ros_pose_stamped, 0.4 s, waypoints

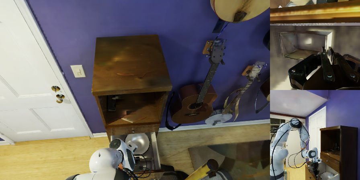R 396 -62 -6, -5 -27 -96, -6 96 -27, 11. Camera 94 -65 1204, 61 -2 -79, -3 -100 0
pose: {position: {x: 0.3957, y: -0.0622, z: -0.0062}, orientation: {x: 0.028, y: -0.990, z: 0.137, w: 0.028}}
gripper: {position: 0.0107}

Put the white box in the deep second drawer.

pose: {position: {x: 0.3990, y: -0.0642, z: -0.0255}, orientation: {x: 0.032, y: -0.990, z: 0.134, w: 0.031}}
gripper: {position: 0.0112}
